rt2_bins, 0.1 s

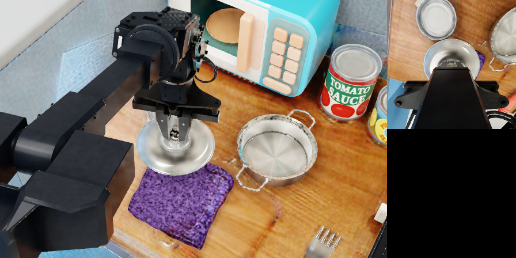R 309 121 83, 0 1 -100, 42 -91 -1, 13. Camera -8 -140 598, 50 37 -78, 60 -80 0

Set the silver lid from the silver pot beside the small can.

0 118 140 123 129 127 128 255
